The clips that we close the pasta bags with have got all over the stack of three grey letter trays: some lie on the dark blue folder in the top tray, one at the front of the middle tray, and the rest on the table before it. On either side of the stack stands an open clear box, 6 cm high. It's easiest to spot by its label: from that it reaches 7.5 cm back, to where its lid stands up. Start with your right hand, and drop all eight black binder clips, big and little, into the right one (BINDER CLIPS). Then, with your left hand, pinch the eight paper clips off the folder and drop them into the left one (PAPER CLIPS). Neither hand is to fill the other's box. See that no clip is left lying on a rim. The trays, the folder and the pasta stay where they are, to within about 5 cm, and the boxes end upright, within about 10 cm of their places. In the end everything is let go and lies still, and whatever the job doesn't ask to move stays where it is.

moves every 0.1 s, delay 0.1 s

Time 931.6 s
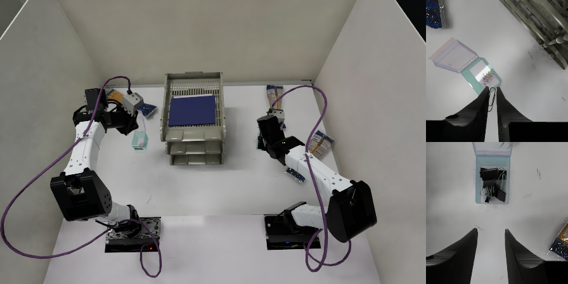C560 R554708370512568572599499485029 L423696380542570557576507436008

L474558518494486502500
L479552518494489502500
L483536516496492503500
L485525515498494503500
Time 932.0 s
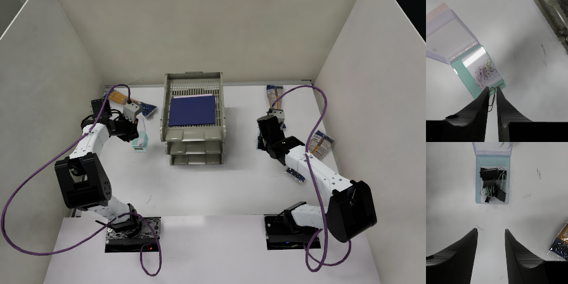C560 R554708370512568572599499485029 L419714382539575554582498443008

L487517511499495504500
L488513509500495504500
L488508508501495504500
L488506507501495505500
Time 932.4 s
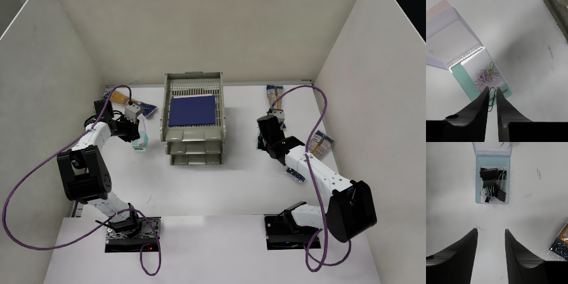C560 R554708370512568572599499485029 L418719384539576553583496444008

L489506505500495504500
L489507504500496504500
L489507504500496504500
L489506504500496505500
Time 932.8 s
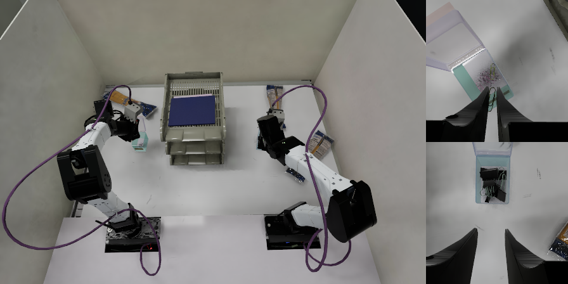C560 R554708370512568572599499485029 L418719385539575553583497444008

L490506504500496504500
L493504502500497503500
L496503501
L498502499
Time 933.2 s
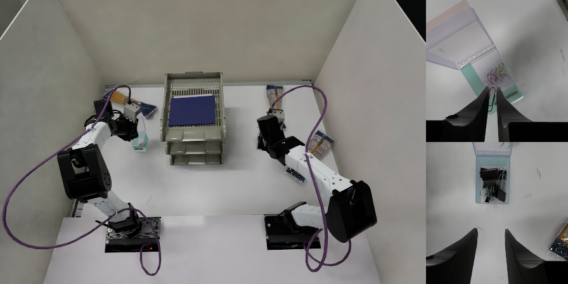C560 R554708370512568572599499485029 L415720386534576555585500447008

L500502498
L501502498
L501501498
hold
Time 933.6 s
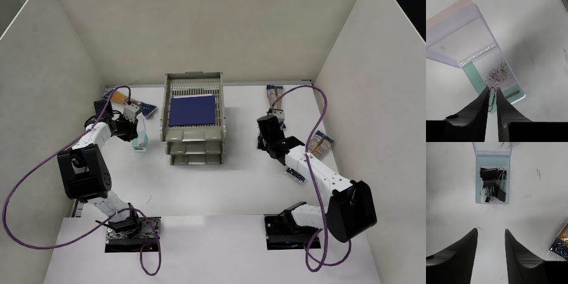C560 R554708370512568572599499485029 L415720386533577555585500448008

hold
hold
L501499500500500500514
L501499500500500500511
L501499500500500500508
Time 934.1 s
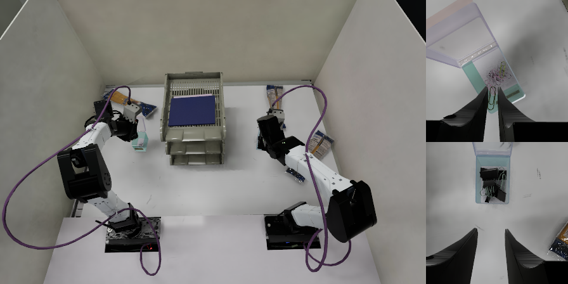C560 R554708370512568572599499485029 L415720386533577555585500448015

hold
hold
hold
L501491492501495500500
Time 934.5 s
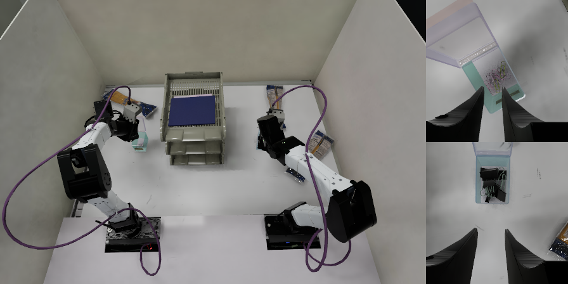C560 R554708370512568572599499485029 L415720386533577555585500448019

L500483485503490501500
L499474470506474500500
L497463462511460500500
L495464467513459499500
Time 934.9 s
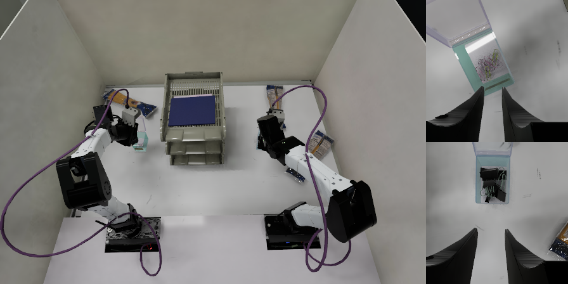C560 R554708370512568572599499485029 L415718375523577560593500464019

L494470478513464497500
L492482492510475497500
L493492496506482498500
L495495500504490499500
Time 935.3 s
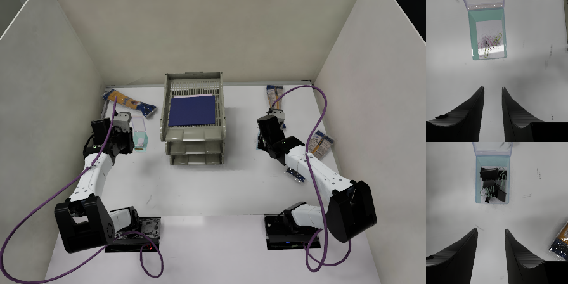C560 R554708370512568572599499485029 L414711369507570571599500490019

L497493504504494500500
L498492506505497501500
L498492506505498502500
L499493505504499502500
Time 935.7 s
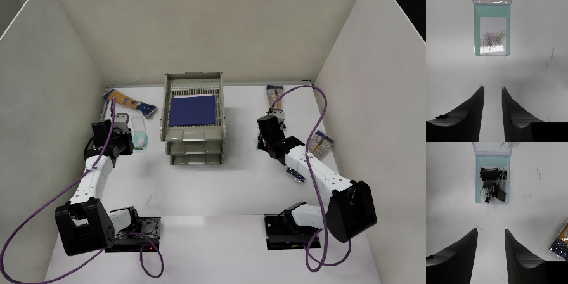C560 R554708370512568572599499485029 L414711368504570571600498496019

L499492505504499502500
L499493504504500502500
L499495503503500501500
L500497502
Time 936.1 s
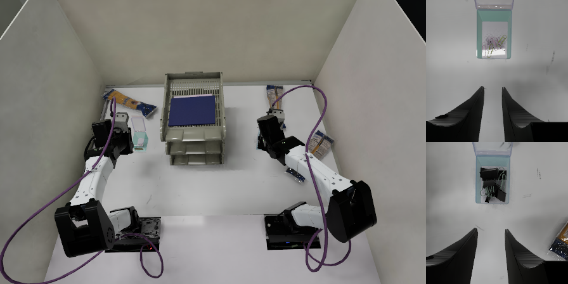C560 R554708370512568572599499485029 L414710369503568573600499497019

hold
hold
hold
hold
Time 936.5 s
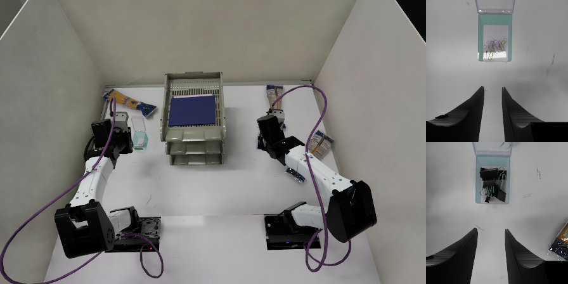C560 R554708370512568572599499485029 L413709369502567574600500497019

hold
hold
hold
hold
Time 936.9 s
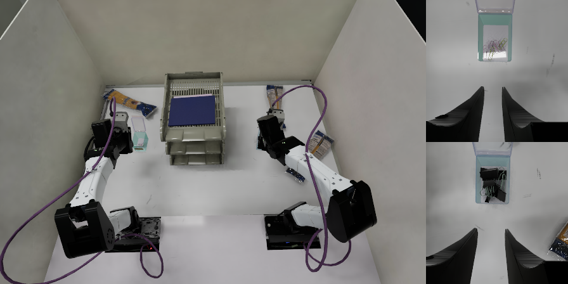C560 R554708370512568572599499485029 L413709369502567574600500497019

hold
hold
hold
hold
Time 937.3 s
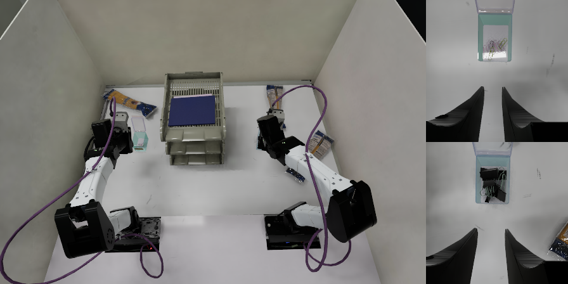C560 R554708370512568572599499485029 L414709369502567574600500497019

hold
hold
hold
hold
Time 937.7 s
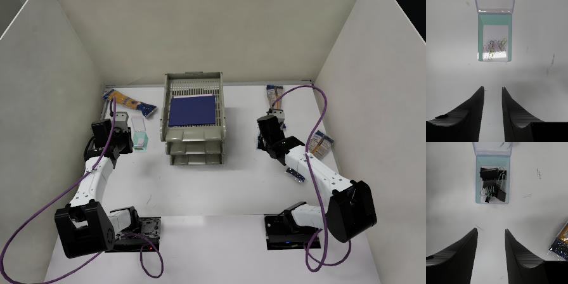C560 R554708370512568572599499485029 L414709369502567574600500497019

done
